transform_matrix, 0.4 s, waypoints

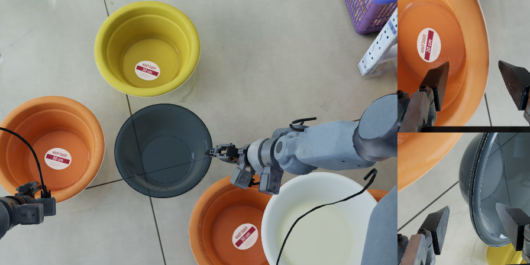R 455 -52 115, 23 58 -78, 14 77 62, 54. L 361 395 120, 33 -13 -94, -94 0 -33, 55. Camera 92 10 1440, 31 -1 -95, -4 -100 0
right matrix: -0.965 0.137 0.226 0.455 0.247 0.773 0.585 -0.052 -0.094 0.619 -0.779 0.115; gripper: 0.054
left matrix: -0.044 -0.944 0.328 0.361 -0.992 0.003 -0.126 0.395 0.118 -0.331 -0.936 0.120; gripper: 0.055

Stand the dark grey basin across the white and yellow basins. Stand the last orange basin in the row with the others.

right matrix: -0.964 0.140 0.226 0.462 0.249 0.774 0.583 -0.036 -0.093 0.618 -0.781 0.093; gripper: 0.055
left matrix: -0.043 -0.943 0.329 0.369 -0.993 0.004 -0.119 0.393 0.110 -0.332 -0.937 0.094; gripper: 0.048
